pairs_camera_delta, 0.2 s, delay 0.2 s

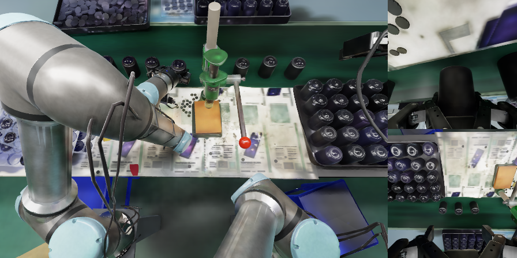R 346 -151 407, 4 -14 99, -100 0 4, 87. L -60 -254 852, 29 -52 80, -94 -32 14, 64. Camera 750, -1 -38 -93

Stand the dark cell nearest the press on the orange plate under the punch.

R: position x=-23 y=+18 z=+7 rotation rx=+0.1 ry=+0.0 rz=+0.0 grip=+1 | L: position x=-3 y=+17 z=-18 rotation rx=+0.0 ry=+0.6 rz=+1.5 grip=-40
